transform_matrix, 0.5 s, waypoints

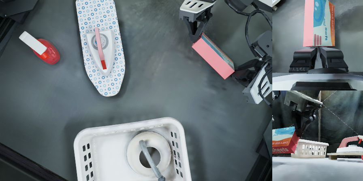R -88 71 86, 61 40 -69, -79 22 -57, 0. L -56 204 77, 7 -58 -81, -94 24 -25, 0. Camera 149 23 759, -6 -3 -100, -48 88 0
right matrix: 0.079 -0.791 0.607 -0.088 -0.890 0.219 0.401 0.071 -0.450 -0.572 -0.686 0.086; gripper: 0.000
left matrix: -0.336 -0.939 0.069 -0.056 -0.781 0.238 -0.577 0.204 0.525 -0.248 -0.814 0.077; gripper: 0.000

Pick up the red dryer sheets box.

right matrix: 0.291 -0.533 0.794 -0.088 -0.907 0.110 0.407 0.062 -0.304 -0.839 -0.451 0.085
left matrix: -0.524 -0.777 0.349 -0.059 -0.723 0.189 -0.665 0.184 0.450 -0.601 -0.661 0.086
